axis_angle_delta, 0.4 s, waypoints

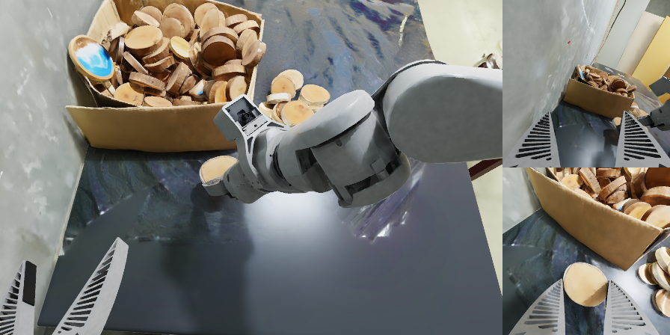R 527 62 64, 34 32 -89, 63 -78 -4, 75. L 363 252 188, 94 -2 -34, 9 -94 32, 119. Camera 288 65 592, 43 -8 -90, -7 -100 6

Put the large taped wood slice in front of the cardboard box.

right position: -1.1 6.8 -0.9; rotation: -0.80 0.28 0.54 4.7; gripper: 6.9
left gripper: 11.9
